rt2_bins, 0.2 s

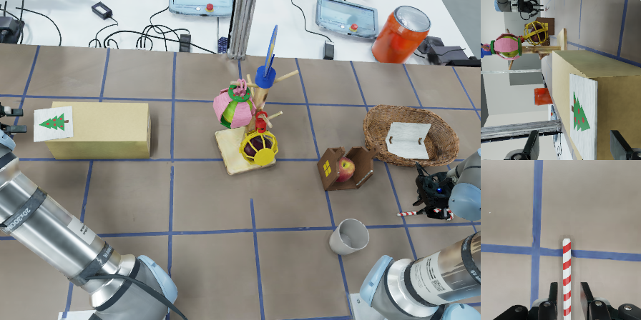R 353 -516 51, 0 0 -100, 100 7 0, 25. L 596 635 130, 19 -96 -22, -5 21 -98, 68. Camera 1 199 954, 49 -16 -86, -8 -99 14

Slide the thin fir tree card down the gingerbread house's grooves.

0 128 128 128 128 128 128 180 130 119 126 128 128 128 57
